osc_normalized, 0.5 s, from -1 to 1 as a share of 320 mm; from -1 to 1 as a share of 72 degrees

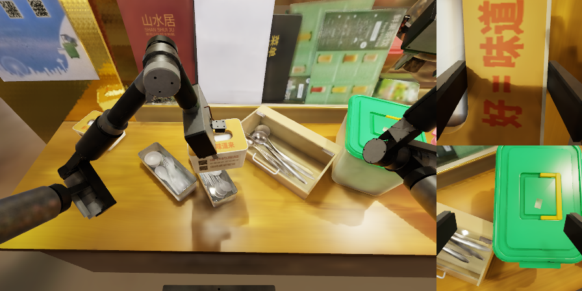R 602 -472 475, 48 -21 -85, -41 -91 0, 70. L 510 15 293, 11 -26 -96, -99 -15 -7, 45. Base. Head 0 50. Camera 146 -1 734, 64 0 -77, 0 -100 0

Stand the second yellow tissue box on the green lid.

[0.000, 0.000, 0.000, 0.000, 0.000, 0.000, -0.71, -0.165, -0.073, 0.048, 0.016, -0.013, -0.119, 1.00, 0.000, 0.000, -0.001, 0.000, 0.000]
